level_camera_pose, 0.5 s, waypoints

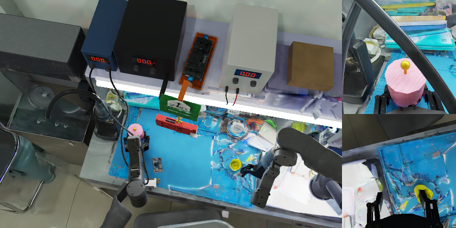R 285 1015 163, -11 98 -15, -93 -5 37, 68. L -133 1076 338, -8 38 92, 100 0 8, 56. Camera 1163, 0 93 37, 100 0 0
R571754291489598485407495537068 L467769334492538592600500508056

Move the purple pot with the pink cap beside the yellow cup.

R571754291489598485407495537069 L494767322525542587596503471046
